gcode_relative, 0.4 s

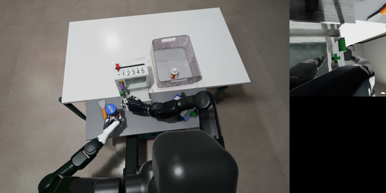R 455 147 144, 77 40 -50, -40 91 11, 50, tips -15 73 175, -17 142 184, -23 96 122, -42 99 120, -60 102 115. L 376 235 127, 98 9 -15, 9 -100 -1, 44, tips -4 91 170, -6 152 180, 4 105 117, 24 109 118, 42 111 116. Camera 63 58 1043, 40 -1 -91, -8 -100 -2

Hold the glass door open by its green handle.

T1 G91 G1 X25.6 Y20.3 Z-15.3 A0.6 B-6.7 C2.4 S46.9
T2 G91 G1 X0.0 Y0.0 Z0.0 A0.0 B0.0 C0.0 S0.0
